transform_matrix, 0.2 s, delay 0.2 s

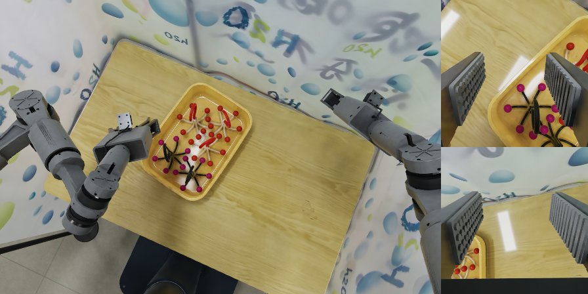R 599 -196 353, 46 10 -88, -18 -96 -20, 53. L 392 239 264, 41 29 -86, 57 -82 0, 48. Camera 316 -22 969, 15 6 -99, 39 -92 0
right matrix: 0.868 -0.180 0.462 0.599 -0.252 -0.963 0.098 -0.196 0.427 -0.202 -0.881 0.353; gripper: 0.053
left matrix: 0.710 0.572 0.411 0.392 0.494 -0.820 0.290 0.239 0.503 -0.003 -0.864 0.264; gripper: 0.048

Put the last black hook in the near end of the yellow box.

right matrix: 0.879 -0.181 0.441 0.598 -0.250 -0.963 0.104 -0.198 0.406 -0.202 -0.891 0.351; gripper: 0.055
left matrix: 0.710 0.576 0.406 0.395 0.497 -0.818 0.291 0.244 0.499 -0.005 -0.866 0.267; gripper: 0.050
